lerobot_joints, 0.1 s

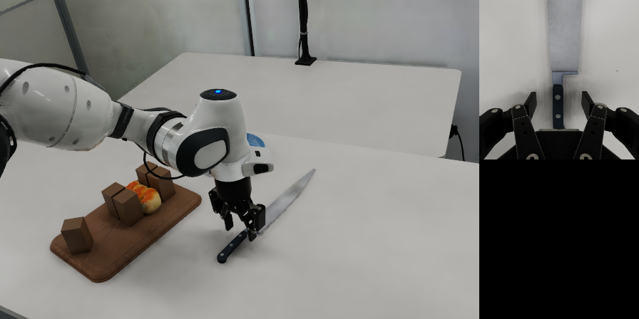R joints -1 19 -15 -112 4 130 -9, 586 -154 28, -2 -1 -100, -14 -99 1, 65. Camera -18 -619 738, 67 49 -56, 51 -85 -12
{"j1.pos": -0.6, "j2.pos": 18.7, "j3.pos": -14.8, "j4.pos": -112.0, "j5.pos": 4.3, "j6.pos": 129.8, "j7.pos": -9.1, "grip.pos": 74}

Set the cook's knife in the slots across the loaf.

{"j1.pos": -0.7, "j2.pos": 19.7, "j3.pos": -14.4, "j4.pos": -113.2, "j5.pos": 5.2, "j6.pos": 133.1, "j7.pos": -9.4, "grip.pos": 75}
